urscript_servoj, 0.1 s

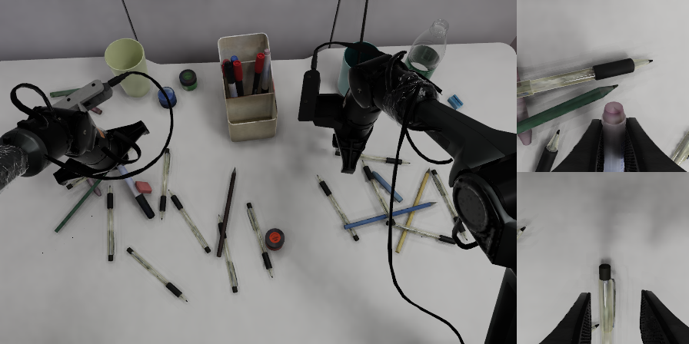R joints 19 120 -84 -3 51 -60, 402 -169 58, 9 3 -100, 98 -19 8, 25. L joints -10 107 -62 1 32 -39, 379 236 56, 23 -5 -97, 48 -87 15, 12. Camera 18 0 838, 39 -2 -92, -4 -100 0
servoj([0.3247, 2.0904, -1.4623, -0.0570, 0.8911, -1.0426]) # right
rq_move(192) # right
servoj([-0.1725, 1.8736, -1.0788, 0.0095, 0.5607, -0.6834]) # left
rq_move(225) # left

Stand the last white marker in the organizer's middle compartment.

rq_move(191) # right
servoj([-0.1762, 1.7477, -0.8999, 0.0919, 0.2962, -0.7133]) # left
rq_move(255) # left
